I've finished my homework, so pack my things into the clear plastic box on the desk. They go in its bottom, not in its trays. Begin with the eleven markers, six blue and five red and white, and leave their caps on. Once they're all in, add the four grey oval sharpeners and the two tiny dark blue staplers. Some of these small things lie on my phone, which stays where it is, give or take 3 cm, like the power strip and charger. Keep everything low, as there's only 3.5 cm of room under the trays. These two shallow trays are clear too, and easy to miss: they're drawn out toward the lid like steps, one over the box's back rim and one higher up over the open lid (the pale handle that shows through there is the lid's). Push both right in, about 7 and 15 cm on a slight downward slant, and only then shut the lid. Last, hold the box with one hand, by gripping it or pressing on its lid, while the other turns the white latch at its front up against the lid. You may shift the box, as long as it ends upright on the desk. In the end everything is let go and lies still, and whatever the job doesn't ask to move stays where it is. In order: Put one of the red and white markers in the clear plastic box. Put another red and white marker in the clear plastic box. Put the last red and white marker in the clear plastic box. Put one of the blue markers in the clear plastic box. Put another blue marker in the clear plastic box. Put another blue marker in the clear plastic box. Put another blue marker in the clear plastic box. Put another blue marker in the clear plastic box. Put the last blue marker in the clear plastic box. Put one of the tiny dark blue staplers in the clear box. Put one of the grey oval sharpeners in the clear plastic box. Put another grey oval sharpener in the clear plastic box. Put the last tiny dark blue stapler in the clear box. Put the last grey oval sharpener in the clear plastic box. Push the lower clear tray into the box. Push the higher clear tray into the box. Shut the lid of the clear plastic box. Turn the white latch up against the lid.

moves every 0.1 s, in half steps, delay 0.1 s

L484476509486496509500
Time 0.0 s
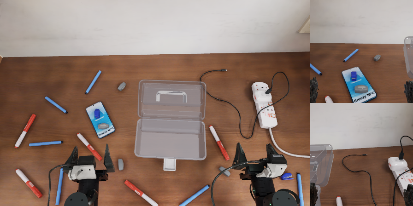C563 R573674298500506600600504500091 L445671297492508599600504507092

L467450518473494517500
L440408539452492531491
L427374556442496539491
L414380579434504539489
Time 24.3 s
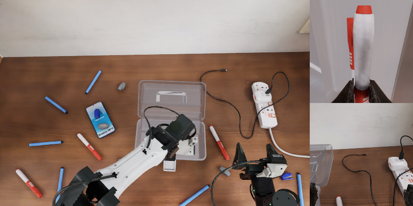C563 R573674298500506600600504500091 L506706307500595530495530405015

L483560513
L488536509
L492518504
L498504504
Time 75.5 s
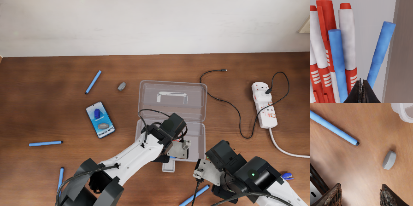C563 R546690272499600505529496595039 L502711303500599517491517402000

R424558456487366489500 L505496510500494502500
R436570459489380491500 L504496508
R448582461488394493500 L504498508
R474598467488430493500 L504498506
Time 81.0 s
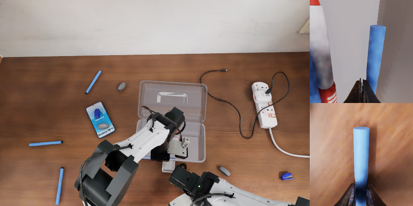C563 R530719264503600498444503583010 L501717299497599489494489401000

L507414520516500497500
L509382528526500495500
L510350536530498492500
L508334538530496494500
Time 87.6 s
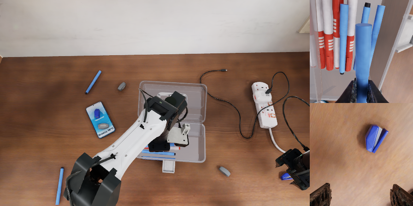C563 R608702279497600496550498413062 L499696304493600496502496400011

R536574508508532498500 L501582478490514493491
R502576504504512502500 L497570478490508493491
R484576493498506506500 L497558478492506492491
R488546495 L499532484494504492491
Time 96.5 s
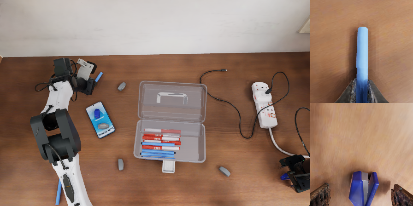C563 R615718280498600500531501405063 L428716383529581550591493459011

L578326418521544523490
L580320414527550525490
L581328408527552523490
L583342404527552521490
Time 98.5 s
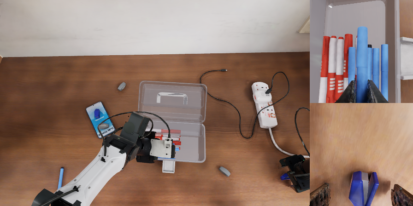C563 R615718280498600500531501405063 L502701302553583517493524403011

L473542523510498501490
L479514519510498499490
L483498513510498499490
L486488507508498500490
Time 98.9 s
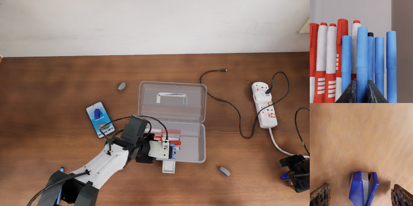C563 R615718280498600500531501405063 L500710304552583518493525403011

L486486507508498500490
L486486507508498500490
L486486507508498500490
L490484507508498500490
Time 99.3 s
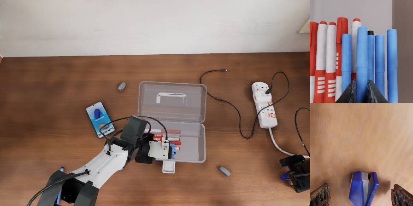C563 R615718280498600500531501405063 L500711304552584518493525403011

L494482506508498498490
L496482508506500498490
L498488508
L500490508
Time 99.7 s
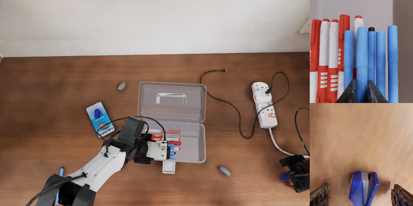C563 R615718280498600500531501405063 L498710304552583520493527404011

L504492506
L502492506
L502494504
L502494506
L504494504
L504494504
L504494504
L502494504
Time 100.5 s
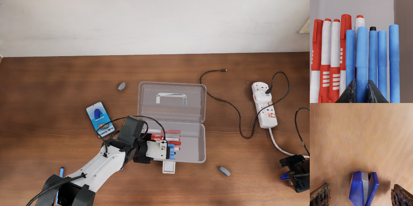C563 R615718280498600500531501405063 L498709304552583520493528404011

L502496502
hold
hold
L502500498500500500514
L502500498500500500508
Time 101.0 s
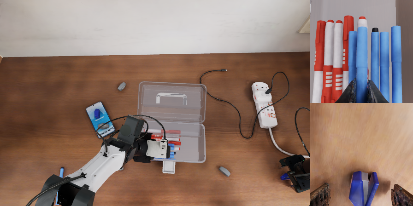C563 R615718280498600500531501405063 L499709305552583521493528404012

L502500498500500500505
hold
hold
hold
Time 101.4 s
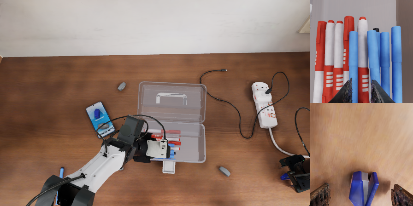C563 R615718280498600500531501405063 L499708305553583521493528404019

hold
L506474492
L509448486
L513402485
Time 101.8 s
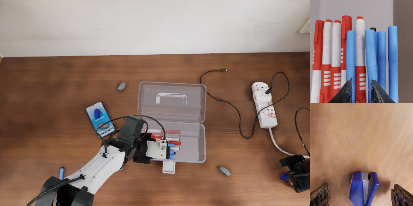C563 R615718280498600500531501405063 L498707303552583519493527404019

L517374485
L465398476488474503504
L410436469470450506500
L362488465455428512506
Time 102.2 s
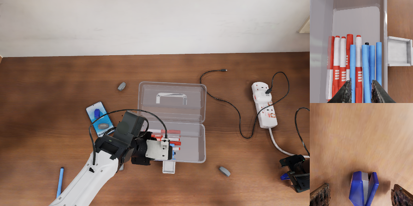C563 R615718280498600500531501405063 L499690298553583518493525403020

L342514474453418514500
L338526474455414516505
L334534469455414520500
L332540459457414522505
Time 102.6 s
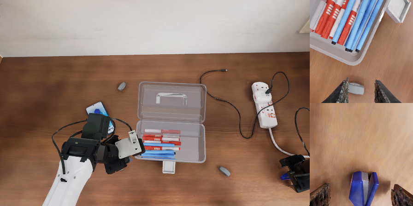C563 R615718280498600500531501405063 L472688292539591513539496408027

L329544453457414526500
L327546447459414528505
L327548441457414528500
L327552437457412528505
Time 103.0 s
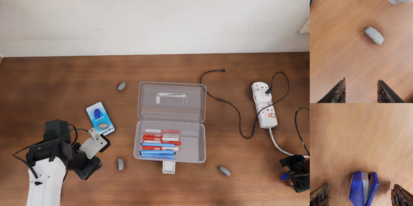C563 R615718280498600500531501405063 L444692289524596512579488440033

L328550435459412528500
L337554438465416528505
L343558446471418530500
L394580461479446521500
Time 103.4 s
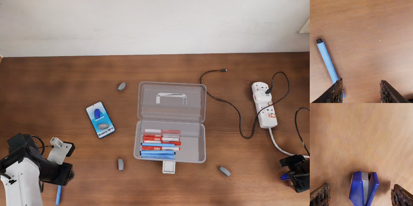C563 R615718280498600500531501405063 L417700281509600504599491485039

L442600469483470513500
L486606469484488503500
L504600464482494497500
L506566468484496497500
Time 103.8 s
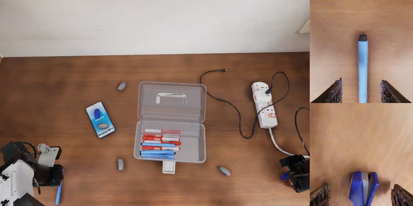C563 R615718280498600500531501405063 L406712281500600503600500502039

L504540470486496497500
L503524474488496499500
L501522476488496501500
L501522476488496501500
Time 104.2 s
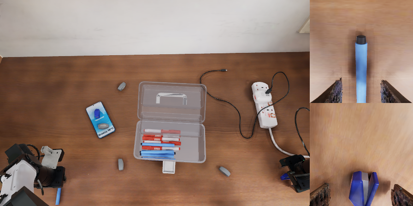C563 R615718280498600500531501405063 L406716280502600501600498502039

L503522476490496499500
L503518478490498499500
L501510486494498500500
L500504494
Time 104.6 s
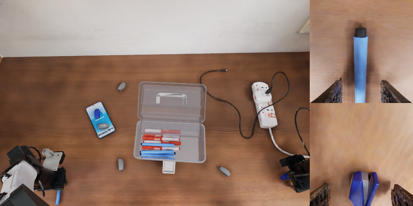C563 R615718280498600500531501405064 L407719277502600497600498504039

hold
hold
hold
L500500502502500500461
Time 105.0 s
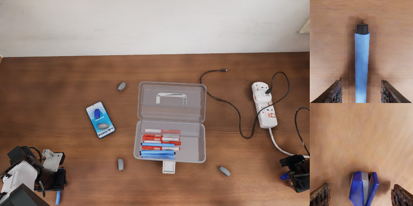C563 R615718280498600500531501405064 L406719277501600496600499504039

L500500500502500498461
L504470502500500498485
L506440502500502500491
L541414524510524503491
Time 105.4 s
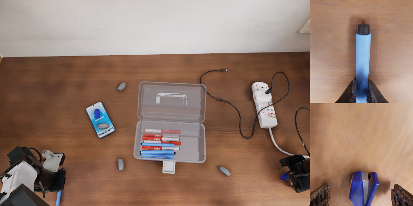C563 R615718280498600500531501405064 L408718275504600494600497505011

L567398551524544509491
L607414563530564508491
L629436563534574504491
L649456554530578502491
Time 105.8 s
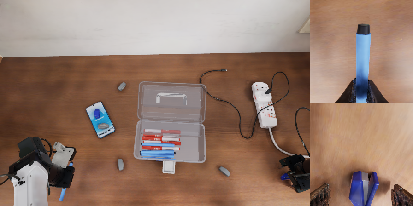C563 R615718280498600500531501405064 L417706279499600500599501487011

L658464544524576501491
L660466542524574503491
L656466538522570507491
L650464538525566513491
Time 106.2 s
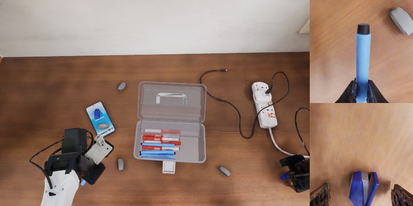C563 R615718280498600500531501405064 L447699288500599517578511439011

L644460543527564517491
L641452553531562520491
L641448561533562522491
L641448561533562526491
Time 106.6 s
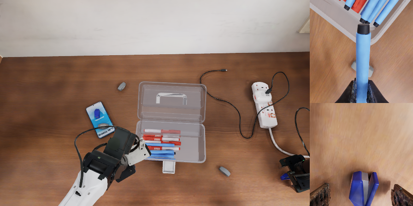C563 R615718280498600500531501405064 L473696292501596528545524414011

L643448561534564530491
L627470562534562530491
L613494564532558530491
L561534557521538523491
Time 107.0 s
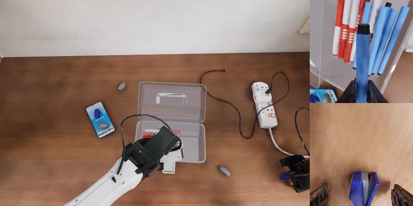C563 R615718280498600500531501405064 L497694300501591541511541409011

L527560549515524515491
L500564538509512510491
L483570527501508512491
L481560527499506510491
